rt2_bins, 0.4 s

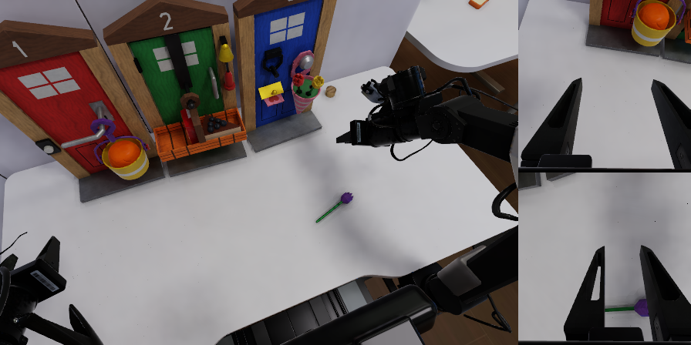R 366 -247 129, 50 35 -79, -5 -90 -43, 25. L 268 340 266, 86 3 -51, 9 -99 11, 58. Camera 66 70 677, 46 -16 -88, -34 -94 0

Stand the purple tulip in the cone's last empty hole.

0 100 132 109 133 202 61 185 128 128 128 128 128 128 95
